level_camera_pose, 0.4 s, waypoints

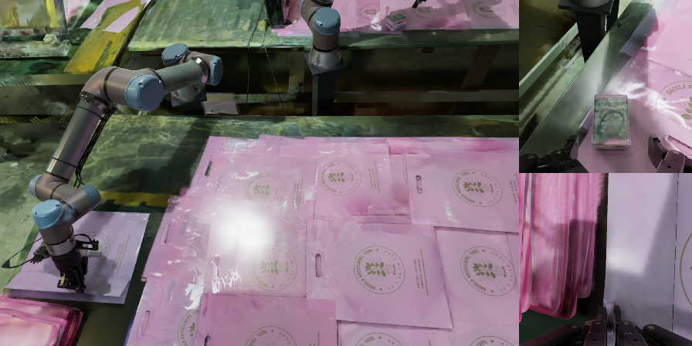R -694 1099 362, -4 91 -41, 9 42 90, 9. L 601 1037 1652, -45 87 -18, -37 0 93, 76. Camera 1147, -9 82 57, 99 11 0
R327775341496591459509542590009 L650759663455587482463500593076

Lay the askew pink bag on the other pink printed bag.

R327776340496591458509542590000 L650760663455587482463500593075
